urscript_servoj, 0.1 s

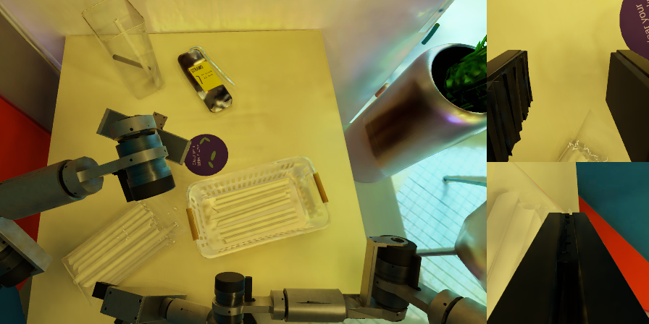R joints 134 -112 -145 -68 11 27 -70, 162 233 65, 24 88 -41, 11 40 91, 0. L joints 23 102 -44 -73 -28 112 -51, 448 107 152, 33 14 -93, -36 -89 -26, 40. Camera 190 -35 750, 32 -8 -94, -9 -99 5
servoj([2.3425, -1.9461, -2.5388, -1.1861, 0.1870, 0.4747, -1.2299]) # right
rq_move(255) # right
servoj([0.3966, 1.7785, -0.7719, -1.2725, -0.4853, 1.9489, -0.8958]) # left
rq_move(114) # left

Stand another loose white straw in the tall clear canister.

servoj([2.3489, -1.9478, -2.5344, -1.1893, 0.1982, 0.5026, -1.2318]) # right
servoj([0.4271, 1.8082, -0.8471, -1.3363, -0.6219, 2.0294, -0.7106]) # left
